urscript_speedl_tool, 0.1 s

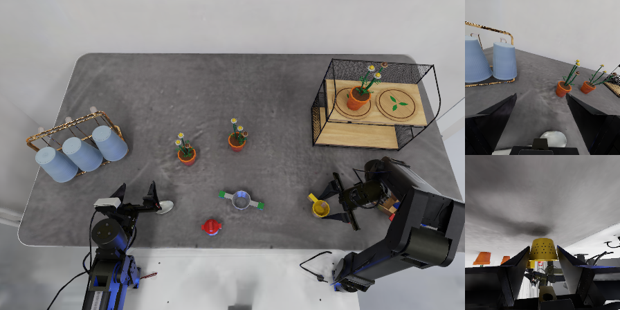R 268 847 200, -67 73 -14, 19 -2 -98, 49. L -280 771 248, 9 26 96, 96 -27 -1, 94. Camera 887, -1 91 41, 100 1 0

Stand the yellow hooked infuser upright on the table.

speedl(in_tool([0.000, 0.000, 0.000, 0.00, -0.01, 0.04]), a=5) # right
rq_move(235) # right
speedl(in_tool([0.000, 0.000, 0.000, 0.00, 0.00, 0.00]), a=5) # left
rq_move(0) # left
